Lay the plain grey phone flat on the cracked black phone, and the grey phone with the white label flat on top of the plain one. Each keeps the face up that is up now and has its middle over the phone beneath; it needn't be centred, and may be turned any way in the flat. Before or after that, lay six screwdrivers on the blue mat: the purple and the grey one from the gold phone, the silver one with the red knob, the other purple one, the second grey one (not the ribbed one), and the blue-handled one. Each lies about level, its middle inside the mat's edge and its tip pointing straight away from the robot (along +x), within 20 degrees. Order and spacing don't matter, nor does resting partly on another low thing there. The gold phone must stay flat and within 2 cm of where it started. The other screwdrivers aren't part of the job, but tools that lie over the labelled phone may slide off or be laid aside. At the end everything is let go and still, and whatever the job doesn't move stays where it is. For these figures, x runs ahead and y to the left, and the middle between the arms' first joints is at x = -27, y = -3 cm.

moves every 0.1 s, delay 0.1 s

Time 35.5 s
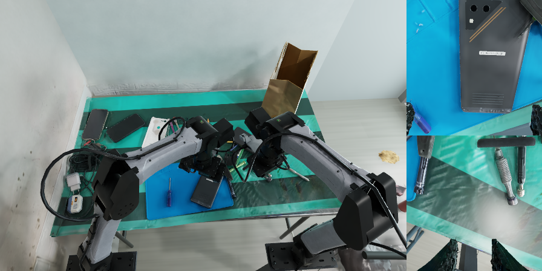C556 R545688341501600500584499555030 L498701343500600500592500462094

R515497490499497500500 L517511497499501501500
R513497490 L514513497
R513497490 L510514498
R512498490 L507514499
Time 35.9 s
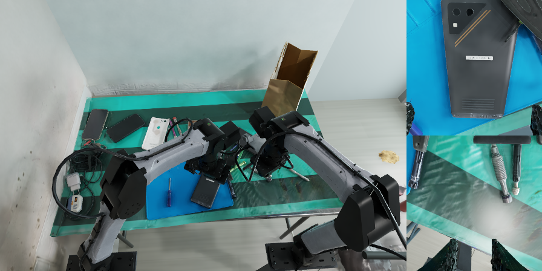C556 R548688341501600500582499557030 L502703342499600499592500460094

R512498490 L507514500
R511498490 L507516500
R510498490 L507517500
R509498490499500500500 L506518499
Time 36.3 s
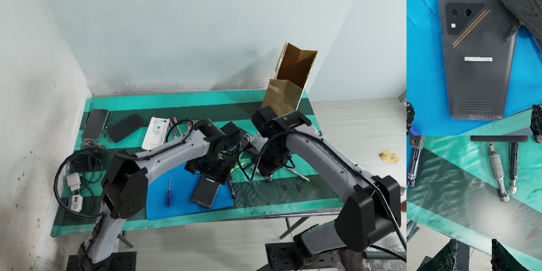C556 R549688341501600500581499558030 L502704342499600499592500460094

R509498489 L506519499
R508498490 L506517499
R507498491 L506515499
R504499495 L506514499
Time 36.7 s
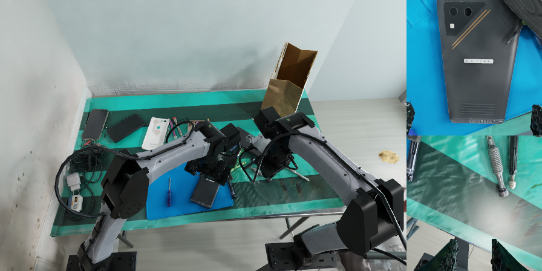C556 R550687340501600500581499558030 L502705342499600499592500460094

R502501497 L506513499
L506513499
L506513499
L505511499
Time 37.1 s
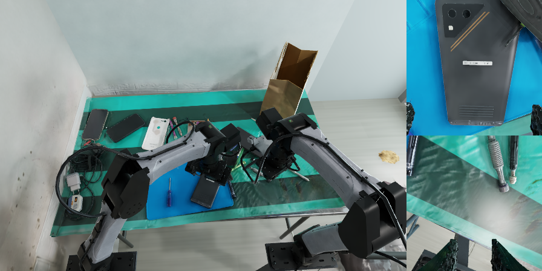C556 R551687339501600499581500558030 L503706342499600499592500461094

L503507499
L502502500
hold
hold
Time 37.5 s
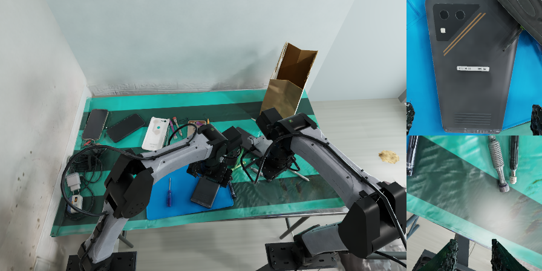C556 R551687339501600499581500558030 L504709342499600499592500461094

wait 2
L499502500
L500504500
L500509500
L501513500
L501517501
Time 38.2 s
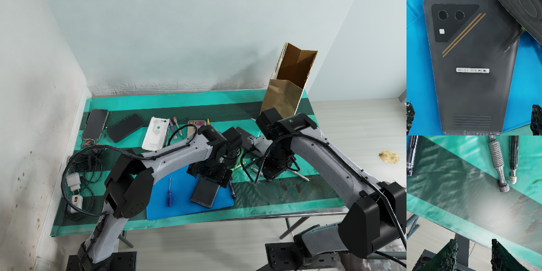C556 R551687339501600499581500558030 L503710342499600499592500461094

L502517501
L502512502
L502510502
L502509502
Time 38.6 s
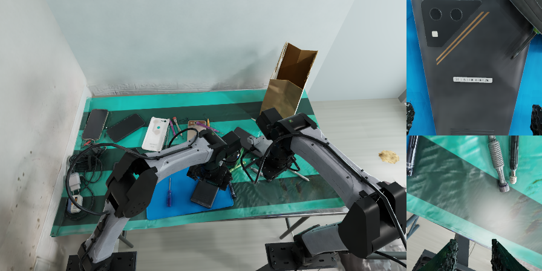C556 R551687339501600499581500558030 L503715342499600499592500461094

L501508501
L501509501
L501509501
L500510500
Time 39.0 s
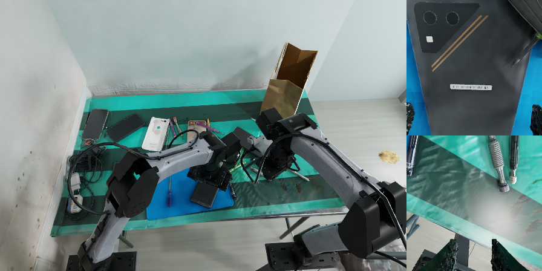C556 R551687339501600499581500558030 L504717342499600499592500461094

L499509500
L500508500
L500506500
L500505500
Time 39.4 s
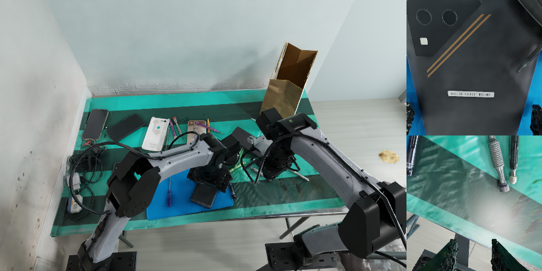C556 R551687339501600499581500558030 L503719342499600499592500461094

L500504500
L500503500
L500503500
L500503500
L500503500
L500503500
L500503500
L500503500
L499502500
L499502499
L499502499
L499502499
L499503499
L499504499
L499504499
L499504499
L499504499499499500469
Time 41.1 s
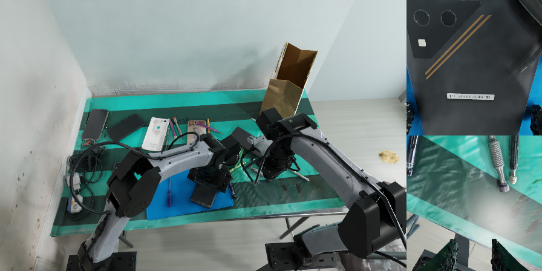C556 R551687339501600499581500558030 L503719342499600499592500461094

L499504499499499500469
L498504500500500501483
L497504500500500501485
L497504499499500502485
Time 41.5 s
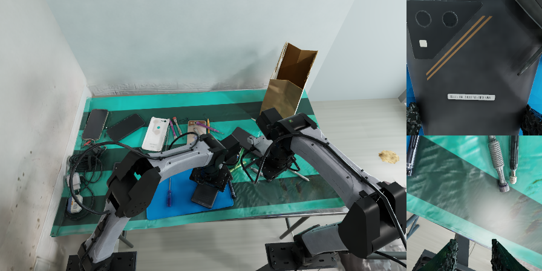C556 R551687339501600499581500558030 L504719342500600499592499461079

L497504499499500501485
L497499499
L497494499
L493490499
L489486498
L482485497
L476485495
R496500504 L472483493
R493501508 L467482492498500504490
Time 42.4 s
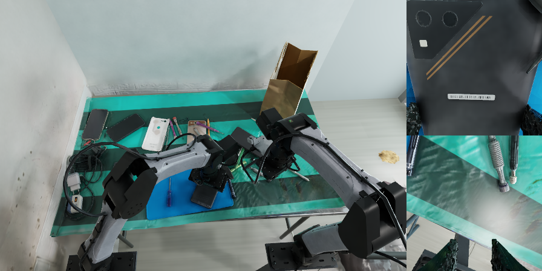C556 R551687339501600499581500558030 L503719341503600501592498461079

R484502517502500501500 L473471495498500503490
R477503526503500502500 L477463497498500503490
R467503536505500503500 L480454499
R462501541506500504500 L483446499
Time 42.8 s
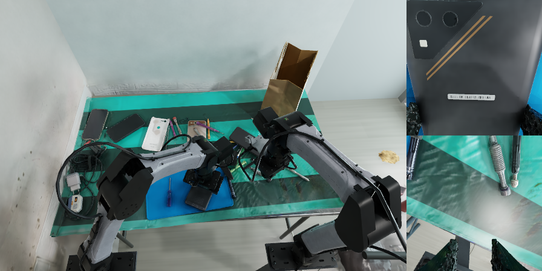C556 R549688341502600498581500558030 L498719339500600498592499461079

R463501539506501504500 L487443501
R463501538506501504500 L486442505503499497490
R462502538506501504500 L481444506504498496490
R460502540506501504500 L475447507504497496490
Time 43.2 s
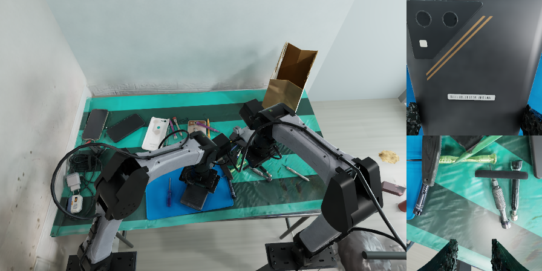C556 R540689351499600502581500558030 L494714338496600495593502463079

R459503541507500505500 L464453507504496496490
R459504540507500505500 L455461504503496497490
R459504539506501505500 L449466503502495498490
R468503530505501504500 L465469504503497497490
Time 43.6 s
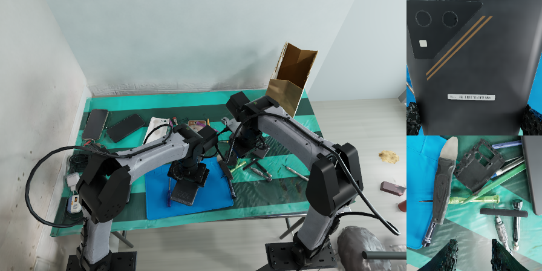C556 R530691361497600506581499558030 L484708340497600495595501470079

R468503530505501504500 L467470505504498497490
R466504531505500503500 L464472504504498497490
R460504537505500504500 L457474504505497497490
R468505528504500503500 L468473507506498496490
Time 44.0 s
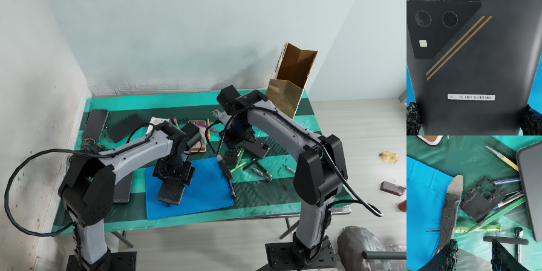C556 R522691369494599510582499558030 L472707340496600493597502476079

R469506527504500503500 L469473509507498495490
R467506529504500503500 L467474510507498496490
R460506536505500503500 L459476508506497496490
R468508525503500502500 L468476508506498497490
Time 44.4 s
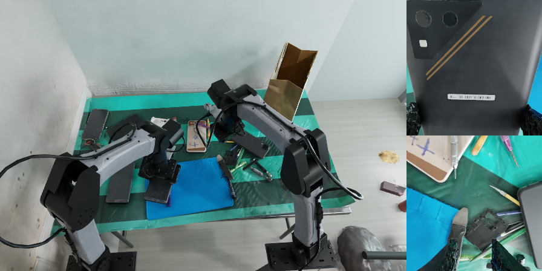C556 R514692378491599514582499558030 L461706340497600493598501482079

R472510520502500501500 L469476508506498497490
R474510520502500501500 L467477508506499497490
R469510526503500501500 L458478507506497497490
R476512518 L466477507507498497490
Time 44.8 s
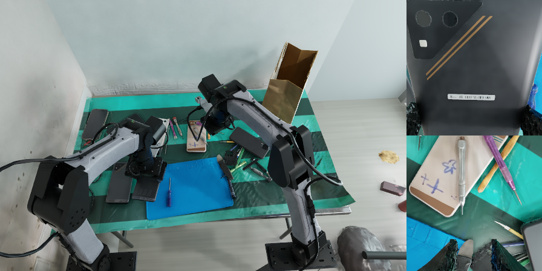C556 R506693386487597519582500558030 L450706341498600492599501489079

R480514512 L468478506507499498490
R483515508499500499500 L467481507507500498490
R481515512 L459483507507498498490
R485515507 L467482507507498499490
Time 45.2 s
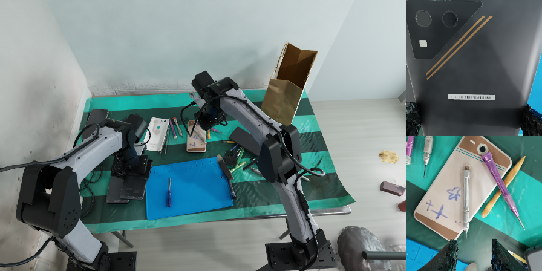C556 R500694391485597521582500558030 L438706342500600492600500495079

R484518507 L471486507507500499490
R486520504499500498500 L474491507507501499490
R487518503 L477491506507501499490
R490520500 L480496507507500500490
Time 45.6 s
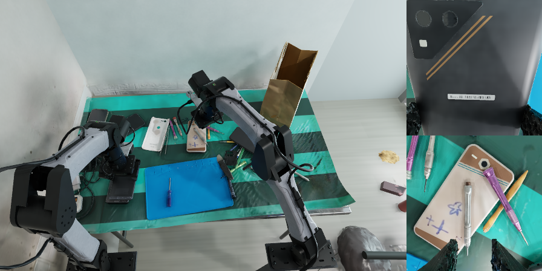C556 R497697394485597521582500558030 L427709342501600492600499502079

R491519500 L488498508508502500490
R491518500 L492498508507503500490
R492520500 L494498508507503500490
R491519501 L495497509507502500490
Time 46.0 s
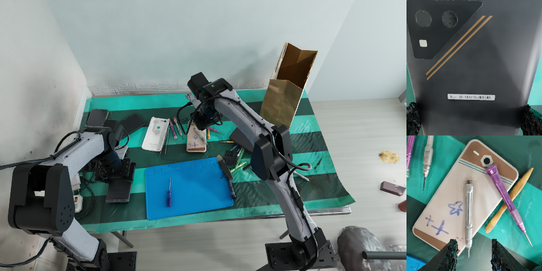C556 R497699394486597520582500558030 L426712342501600493600499502079

R490519502 L495498508506502500490
R490515503 L496494508505502500490
R490515503 L496494508505502500490
R490515503 L496496507504502500490
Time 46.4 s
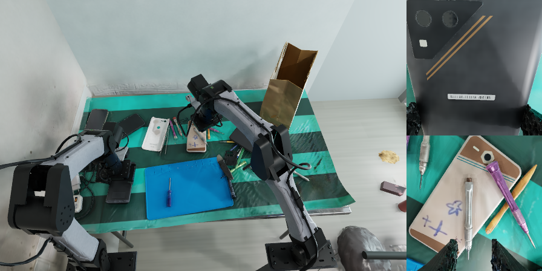C556 R498701393486597519582500558030 L425715342502600495600498501079

R490513503 L496498505504502501490
R490512503 L496499504503502501490
R490513502 L496500503
R490513502 L496499501
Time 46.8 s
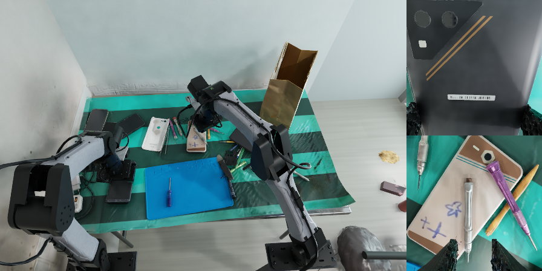C556 R498702393486597519582500558030 L425716344501600498600499501079

R490510503 L496499501
R490509503 L496499501
R490509502 L496499500
R490509502 L496499500
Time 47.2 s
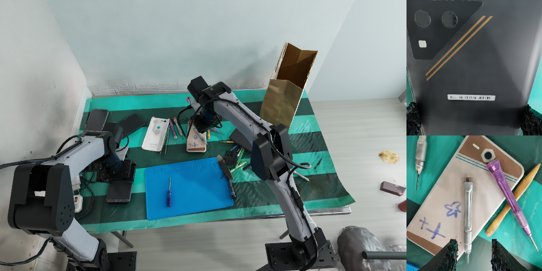C556 R497702394486597519582500558030 L425716344501600498600499501079

R492509502 L496499500
R495510502 L496499500
R500509502 L496499500
R502506502 L496499500
